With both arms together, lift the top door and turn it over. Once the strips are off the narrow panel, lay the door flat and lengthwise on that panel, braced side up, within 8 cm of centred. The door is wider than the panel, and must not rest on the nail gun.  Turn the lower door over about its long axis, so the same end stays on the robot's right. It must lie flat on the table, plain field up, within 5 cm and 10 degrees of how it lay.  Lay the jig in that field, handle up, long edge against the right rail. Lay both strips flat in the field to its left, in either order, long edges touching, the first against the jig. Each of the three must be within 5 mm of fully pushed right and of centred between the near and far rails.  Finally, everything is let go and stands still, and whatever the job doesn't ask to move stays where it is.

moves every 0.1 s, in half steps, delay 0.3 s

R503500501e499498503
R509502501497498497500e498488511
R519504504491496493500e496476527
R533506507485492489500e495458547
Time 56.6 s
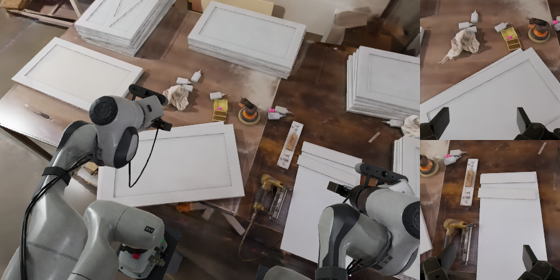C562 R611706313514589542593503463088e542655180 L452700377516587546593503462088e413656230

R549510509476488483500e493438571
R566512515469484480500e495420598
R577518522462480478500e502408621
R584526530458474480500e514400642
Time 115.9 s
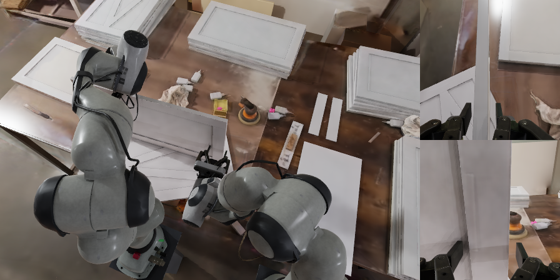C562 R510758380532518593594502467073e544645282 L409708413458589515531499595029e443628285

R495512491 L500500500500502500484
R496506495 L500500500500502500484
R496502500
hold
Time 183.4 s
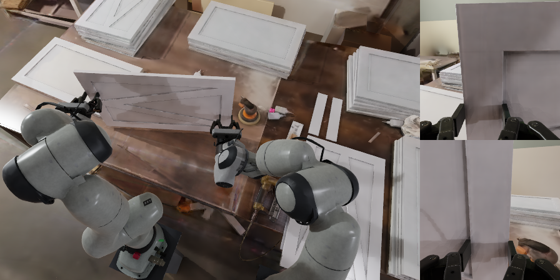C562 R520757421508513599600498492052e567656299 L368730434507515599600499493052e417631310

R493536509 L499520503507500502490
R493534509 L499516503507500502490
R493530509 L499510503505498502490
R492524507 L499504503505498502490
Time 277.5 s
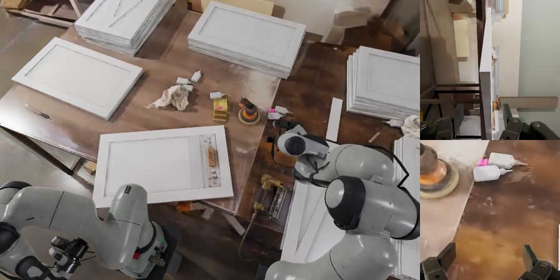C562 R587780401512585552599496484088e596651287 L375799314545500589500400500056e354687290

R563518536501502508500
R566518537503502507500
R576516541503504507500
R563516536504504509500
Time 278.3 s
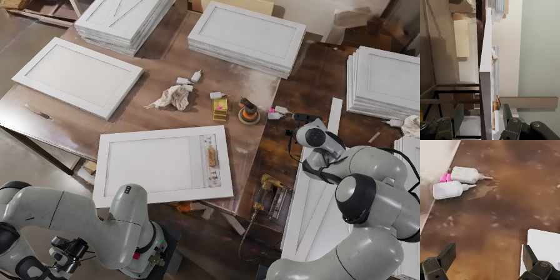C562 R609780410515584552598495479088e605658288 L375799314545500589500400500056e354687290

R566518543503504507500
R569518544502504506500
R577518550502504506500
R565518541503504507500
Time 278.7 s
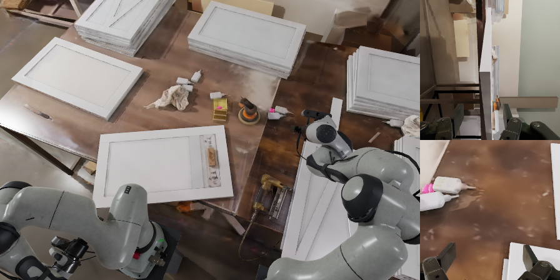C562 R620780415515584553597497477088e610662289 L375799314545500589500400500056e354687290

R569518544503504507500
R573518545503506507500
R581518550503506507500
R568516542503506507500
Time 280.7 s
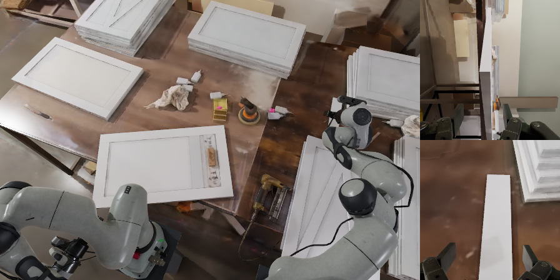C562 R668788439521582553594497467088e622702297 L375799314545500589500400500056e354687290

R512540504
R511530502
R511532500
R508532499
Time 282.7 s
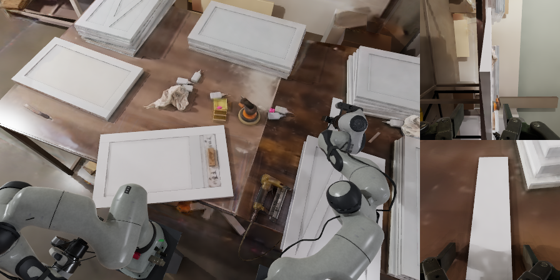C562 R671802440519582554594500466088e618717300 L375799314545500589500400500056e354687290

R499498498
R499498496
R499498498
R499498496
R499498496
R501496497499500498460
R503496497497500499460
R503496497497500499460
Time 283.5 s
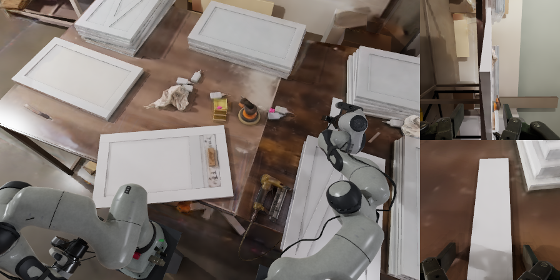C562 R671801441519582554594500466088e618717300 L375799314545500589500400500056e354687290

R500500496498500501463
R498506494498500501477
R498508494498500501481
R498508494498500501481
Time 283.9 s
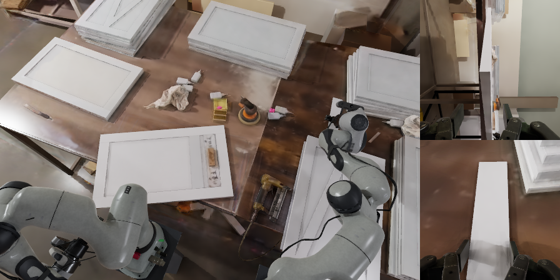C562 R672800441520582554594500466055e619717300 L375799314545500589500400500056e354687290

R498508494498500501481
R498508494
R498508494
R498508494
R498508494
R498508494
R499508496
R499506496
R499506496
R499506496
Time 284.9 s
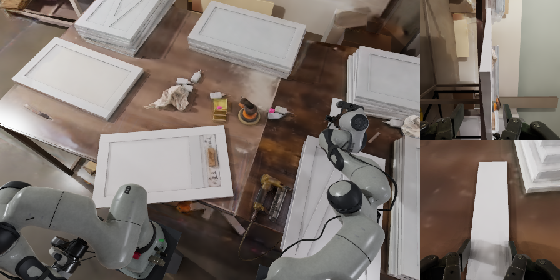C562 R671800441520582554594500466053e619716300 L375799314545500589500400500056e354687290

R499506496
R499506498
R499474498
R499440498
R494402496
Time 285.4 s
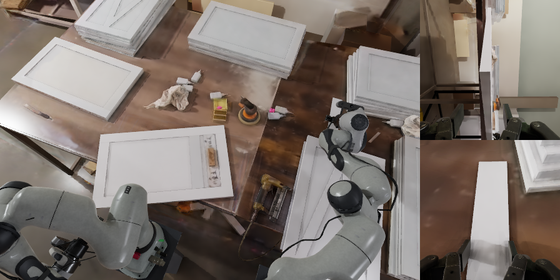C562 R671800441520582554594500466053e619715300 L375799314545500589500400500056e354687290

R490366497
R465368492504500499490
R439386485
R421412479504498499490
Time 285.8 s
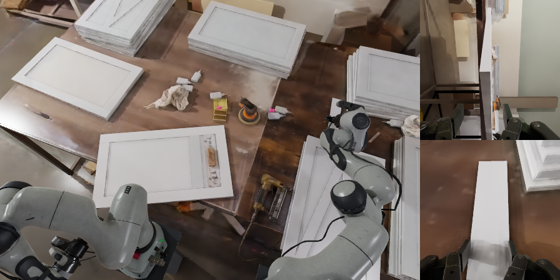C562 R671797439519583552594500467053e621711299 L375799314545500589500400500056e354687290

R412436476505496496490
R410450477507494495490
R409454480507494495490
R433452492509496495490
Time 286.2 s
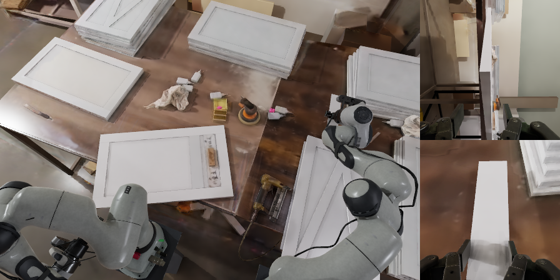C562 R662785436517584551595501467053e623696295 L375799314545500589500400500056e354687290

R432446496509496495490
R426442498510496494490
R415442501512494493490
R428442508512494493490
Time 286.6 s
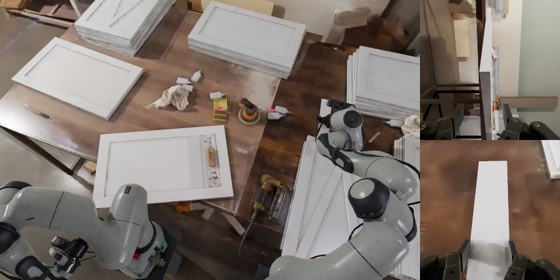C562 R650787430515586549595501470053e623686292 L375799314545500589500400500056e354687290

R424442508512494493490
R418440510512494493490
R407440508513492495490
R422440515513494495490
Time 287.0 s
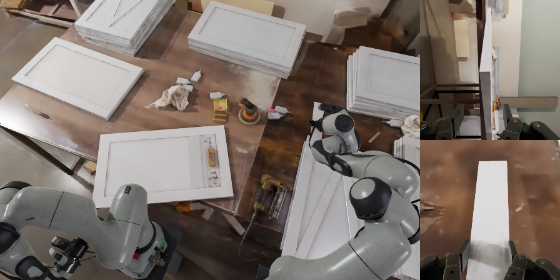C562 R639787425514586549596500471053e621679291 L375799314545500589500400500056e354687290

R418438515513492495490
R413438514513492495490
R402438512513492495490
R417440519513492495490
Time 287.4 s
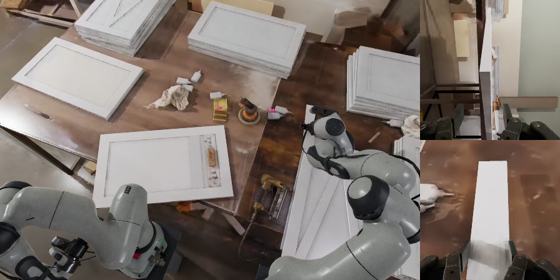C562 R629787420513586549596500473053e617673291 L375799314545500589500400500056e354687290

R413438519513492495490
R408438516513490495490
R396438514513490495490
R411440519514490497490
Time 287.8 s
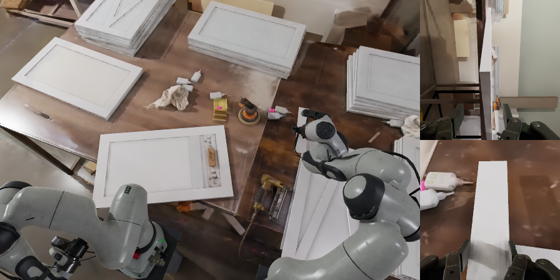C562 R618787416513587548597500475053e613668291 L375799314545500589500400500056e354687290

R408434518514490497490
R404428518514488497490
R394424515514488497490
R409426520514490497490
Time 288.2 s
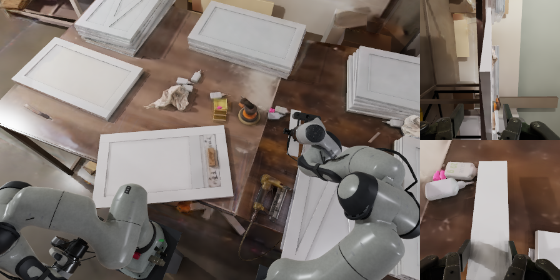C562 R607786413512587548597499476053e608663291 L375799314545500589500400500056e354687290

R407418521514490497490
R407410519514490497490
R399404515514488497490
R411410519514490497490
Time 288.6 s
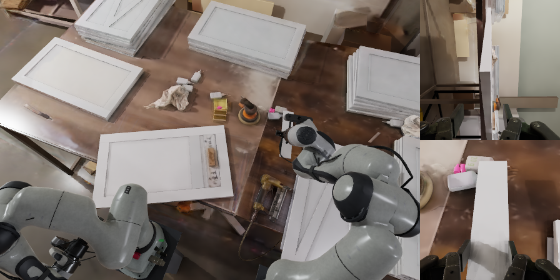C562 R597784409511587548598499478053e603658290 L375799314545500589500400500056e354687290

R406406517512490498490
R403404516512490498490
R394402513513490499490
R408410518513492499490
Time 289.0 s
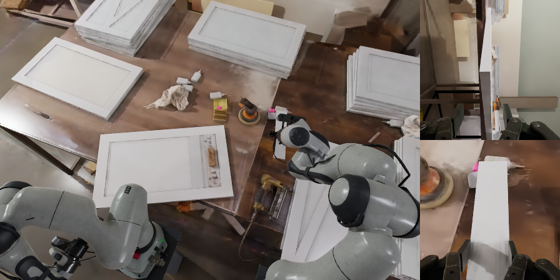C562 R587779406510587549598499481053e598653288 L375799314545500589500400500056e354687290

R405416515511492500490
R397420512511492500490
R384422510511492500490
R399428515512492498490
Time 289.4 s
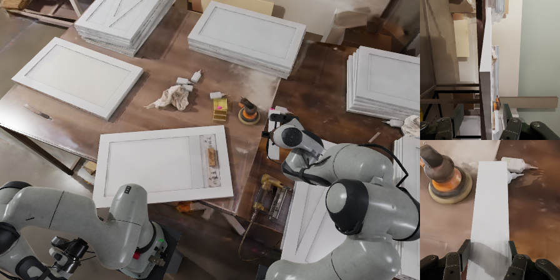C562 R577773403509587549599499484053e594648285 L375799314545500589500400500056e354687290

R394430515512492498490
R390434515513492499490
R380436512513492499490
R397438516513492501490
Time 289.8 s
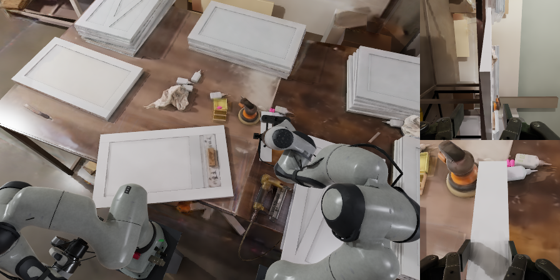C562 R567771399508587549599499486053e589645282 L375799314545500589500400500056e354687290

R392438516513492499490
R388438515513490501490
R378438513513490501490
R393438518515490501490
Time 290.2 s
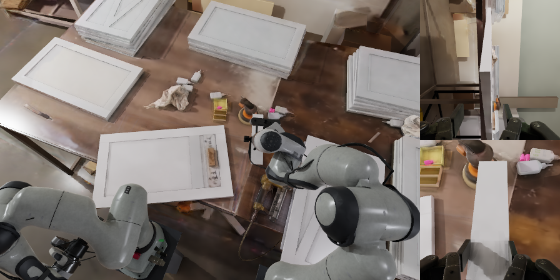C562 R556770395507588548599499488053e585643282 L375799314545500589500400500056e354687290

R391442516515490501490
R385444514515490501490
R374448512515490501490
R389446517515490501490
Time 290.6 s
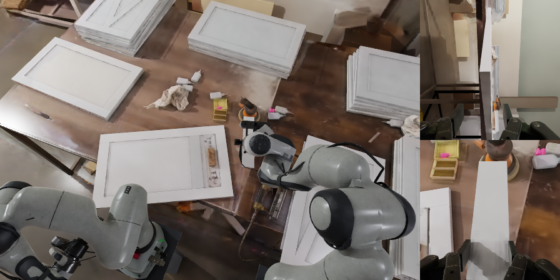C562 R545770391506588547600499490053e581642281 L375799314545500589500400500056e354687290

R389456517515488501490
R387464518518488502490
R378476517516488502490
R390474521515490505490
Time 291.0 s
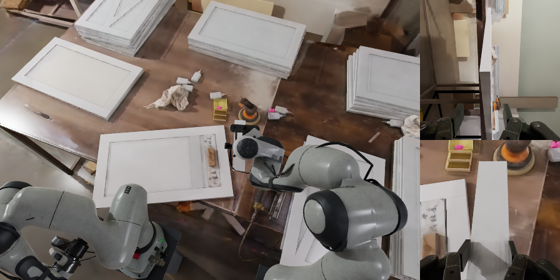C562 R534771387505588546600498492053e578641282 L375799314545500589500400500056e354687290

R385484523513488506490
R379496525514488508490
R369508522514488508490
R380502529512488508490
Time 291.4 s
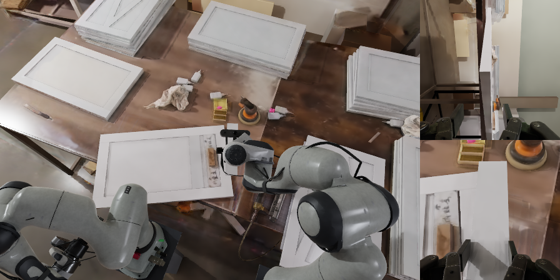C562 R525773383507588547600496494053e574642283 L375799314545500589500400500056e354687290

R371498533512488510490
R365494535512488510490
R355494530512488510490
R367486534512488510490
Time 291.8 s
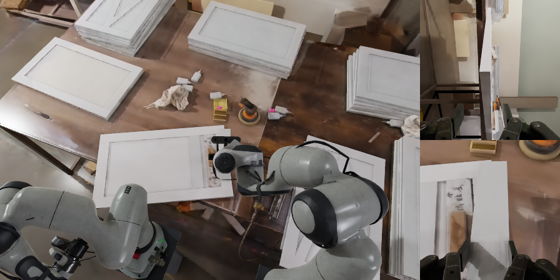C562 R517779379507588547600495496053e571644286 L375799314545500589500400500056e354687290

R361480530513488512490
R356472528513488512490
R346470523513488512490
R365466528513488512490
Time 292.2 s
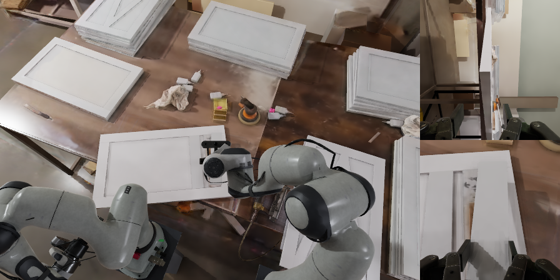C562 R507783376506588547600494498053e568647290 L375799314545500589500400500056e354687290

R383466535511490513490
R379464530511490513490
R364464525509490513490
R343464515509490513490
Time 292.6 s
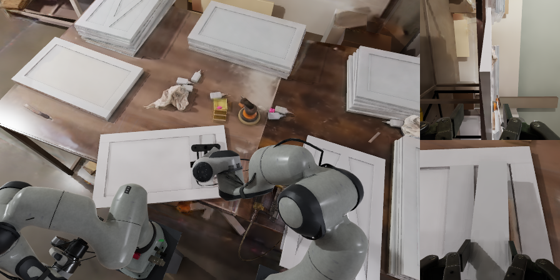C562 R497784373505588548600494501053e565649292 L375799314545500589500400500056e354687290

R359464518509492513490
R378466521509494513490
R379478521508494514490
R376486518506494515490
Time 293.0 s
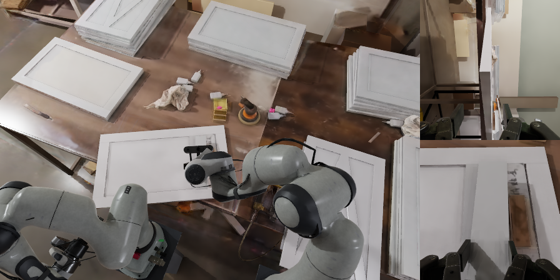C562 R488784371503587548600494504053e562650293 L375799314545500589500400500056e354687290

R369492516506494515490
R371492515508494514490
R385496523508494514490
R399496528508494514490
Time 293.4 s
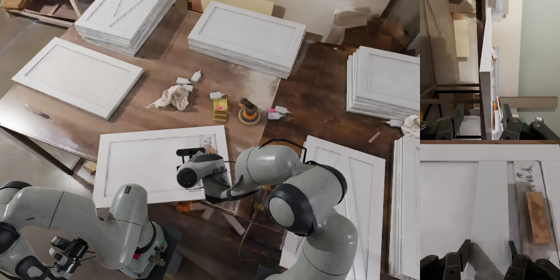C562 R481785369503587548600494505053e559652295 L375799314545500589500400500056e354687290

R412494534509494513490
R420492537509496513490
R420490537512496515490
R418486538512494515490
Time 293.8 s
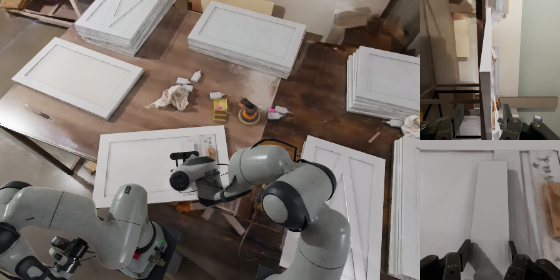C562 R475790366502588547600494506053e556656298 L375799314545500589500400500056e354687290

R419488534512494515490
R418490532509494513490
R420486531509496513490
R420482531509496513490
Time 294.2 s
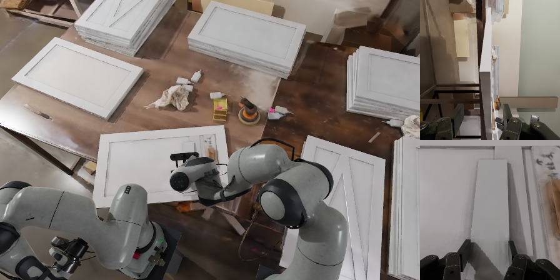C562 R475792367502588547600494506053e555658299 L375799314545500589500400500056e354687290

R422478530509494513490
R422476532509494513490
R422474532509494513490
R431474531509496513490
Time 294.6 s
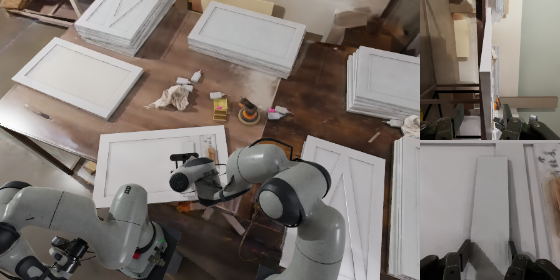C562 R474794367503588547600494506053e554659300 L375799314545500589500400500056e354687290

R447474529507498512490
R469478525505500509490
R489484517
R501492508
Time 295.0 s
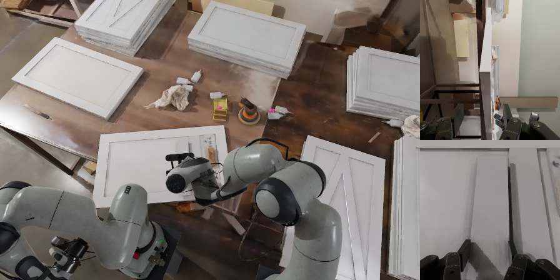C562 R467793368499587550600497508053e553661301 L375799314545500589500400500056e354687290

R504496500
R507498497
R507500497
R507500495
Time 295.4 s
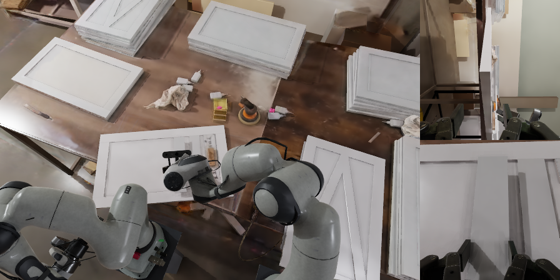C562 R464791371496586551600500508053e552662302 L375799314545500589500400500056e354687290

R505500496
R504500494
R502498495
R502498495
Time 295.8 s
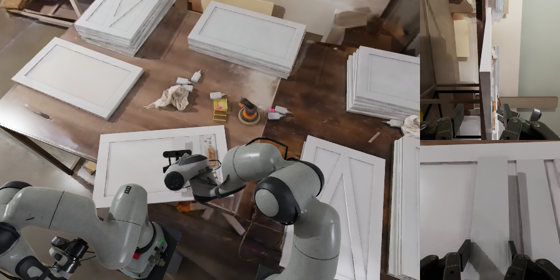C562 R464791372496586551600500508053e552662302 L375799314545500589500400500056e354687290

R503498497
R504496499
R503496501
R503496501
R503496501
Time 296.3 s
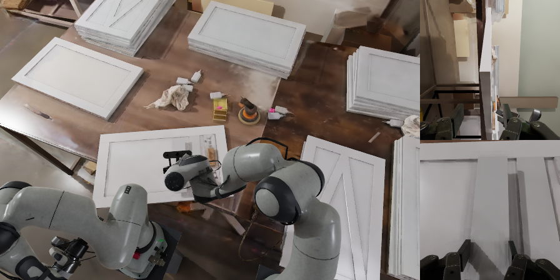C562 R465791371496586551600500508053e553662302 L375799314545500589500400500056e354687290

R501496502
R501496502
R501496502
R501496502
R502496506493498498490
R502496512487498499490
R502496516481498496490
R499498520478496498490
R495510515482496498490
R491524510487498499490
R488538502489498500490
R487546499489498500490
